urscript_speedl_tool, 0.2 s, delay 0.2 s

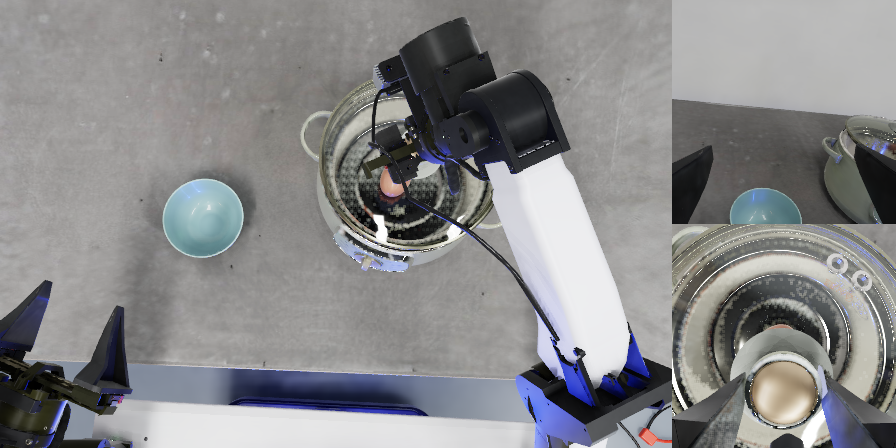R 102 611 215, -10 97 24, 92 0 40, 44. L -256 551 25, 33 7 94, 92 -23 -30, 88. Camera 826, 1 98 19, 100 -1 0

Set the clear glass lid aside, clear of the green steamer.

speedl(in_tool([0.000, 0.003, 0.003, 0.00, 0.00, 0.00]), a=5) # right
rq_move(255) # right
speedl(in_tool([0.000, 0.000, 0.000, 0.00, 0.00, 0.00]), a=5) # left
rq_move(0) # left
